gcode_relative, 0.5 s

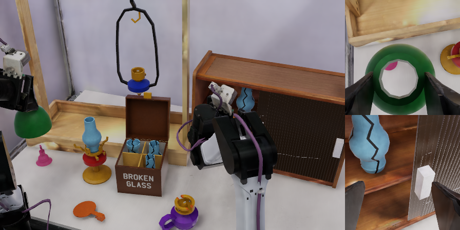R 453 -185 217, 89 -46 8, -46 -89 1, 75. L 252 399 277, 86 -4 -51, -6 -100 -2, 51. Camera -545 -301 884, 79 26 -55, 31 -95 0

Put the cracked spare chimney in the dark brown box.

T1 G91 G1 X0.0 Y0.0 Z0.0 A0.0 B0.0 C0.0 S74.0
T2 G91 G1 X27.5 Y-65.1 Z41.8 A0.5 B-1.4 C-10.0 S38.3
